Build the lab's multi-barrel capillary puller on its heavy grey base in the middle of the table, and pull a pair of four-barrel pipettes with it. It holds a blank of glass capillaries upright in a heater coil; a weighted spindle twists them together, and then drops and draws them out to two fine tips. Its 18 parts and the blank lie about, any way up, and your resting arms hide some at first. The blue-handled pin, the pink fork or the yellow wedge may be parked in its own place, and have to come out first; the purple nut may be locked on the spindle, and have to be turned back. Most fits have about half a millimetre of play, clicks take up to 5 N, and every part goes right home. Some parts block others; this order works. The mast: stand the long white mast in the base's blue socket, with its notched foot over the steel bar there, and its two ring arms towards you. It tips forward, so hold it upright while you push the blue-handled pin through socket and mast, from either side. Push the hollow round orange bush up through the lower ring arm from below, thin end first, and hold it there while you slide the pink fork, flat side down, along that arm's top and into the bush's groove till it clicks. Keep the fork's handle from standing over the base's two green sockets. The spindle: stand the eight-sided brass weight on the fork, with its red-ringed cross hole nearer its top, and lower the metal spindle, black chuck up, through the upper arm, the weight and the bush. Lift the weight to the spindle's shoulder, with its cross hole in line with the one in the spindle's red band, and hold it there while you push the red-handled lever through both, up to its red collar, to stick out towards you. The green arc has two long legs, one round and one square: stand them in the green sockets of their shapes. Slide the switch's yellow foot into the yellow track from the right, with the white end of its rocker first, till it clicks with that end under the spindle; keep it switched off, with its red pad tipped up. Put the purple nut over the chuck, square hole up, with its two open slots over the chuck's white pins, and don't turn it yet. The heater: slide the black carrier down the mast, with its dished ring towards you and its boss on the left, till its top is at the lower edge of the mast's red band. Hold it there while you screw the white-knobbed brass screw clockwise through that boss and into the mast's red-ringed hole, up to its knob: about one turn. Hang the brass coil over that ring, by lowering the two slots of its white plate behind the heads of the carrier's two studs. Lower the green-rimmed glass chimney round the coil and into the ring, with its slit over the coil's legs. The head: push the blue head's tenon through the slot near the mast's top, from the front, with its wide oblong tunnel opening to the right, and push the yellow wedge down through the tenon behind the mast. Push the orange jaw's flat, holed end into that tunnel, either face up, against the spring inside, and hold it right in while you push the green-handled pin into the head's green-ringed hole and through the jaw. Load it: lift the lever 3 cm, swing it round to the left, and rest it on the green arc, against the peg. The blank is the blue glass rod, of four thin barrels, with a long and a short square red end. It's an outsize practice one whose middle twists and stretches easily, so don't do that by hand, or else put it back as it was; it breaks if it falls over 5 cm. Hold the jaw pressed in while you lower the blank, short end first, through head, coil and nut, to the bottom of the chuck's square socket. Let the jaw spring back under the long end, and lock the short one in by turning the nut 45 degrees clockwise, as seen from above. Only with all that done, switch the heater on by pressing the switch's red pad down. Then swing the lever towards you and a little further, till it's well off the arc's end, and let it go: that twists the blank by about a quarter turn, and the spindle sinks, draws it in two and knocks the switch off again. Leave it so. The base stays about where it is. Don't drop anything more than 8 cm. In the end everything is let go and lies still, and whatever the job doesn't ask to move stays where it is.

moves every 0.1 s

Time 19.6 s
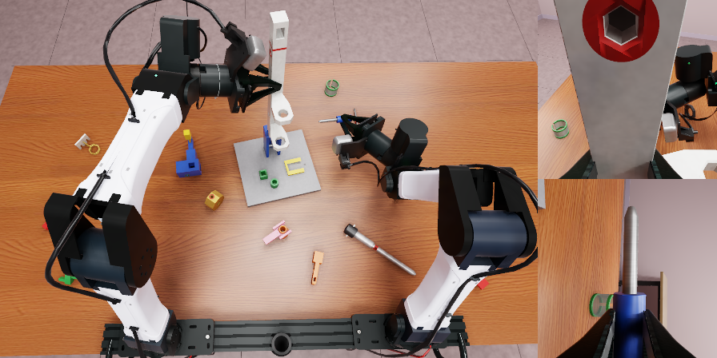C568 R549674363442524578498404528017 L506625352594528521523496403024

L500489500504500500490
L500488500505500500490
L500488500505500500490
L500488500505500500490
L500488500505500500490
L500488500504500500490
L500488500504500500490
L500488500504500500490
